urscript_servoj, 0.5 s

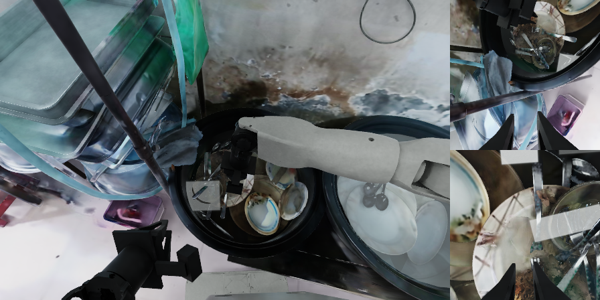R joints -56 -31 87 96 22 12 78, 445 14 829, -18 9 -98, 22 97 5, 16. L joints -47 20 2 -163 -66 19 67, 251 174 1054, 66 -25 -71, -75 -11 -66, 21. Torso joints -258. Base. Head -3 60. Camera 166 58 1511, 49 -2 -87, -3 -100 0
servoj([-0.9822, -0.5460, 1.5262, 1.6782, 0.3775, 0.2095, 1.3545]) # right
rq_move(209) # right
servoj([-0.8237, 0.3424, 0.0390, -2.8380, -1.1449, 0.3358, 1.1663]) # left
rq_move(195) # left
set_torso([-0.258])
set_base([0.000, 0.000, 0.0000])
set_head([-0.0511, 1.0486])

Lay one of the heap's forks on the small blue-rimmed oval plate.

servoj([-0.9568, -0.4967, 1.5487, 1.6283, 0.4067, 0.2095, 1.3239]) # right
rq_move(210) # right
rq_move(193) # left
set_base([0.000, 0.000, 0.0001])
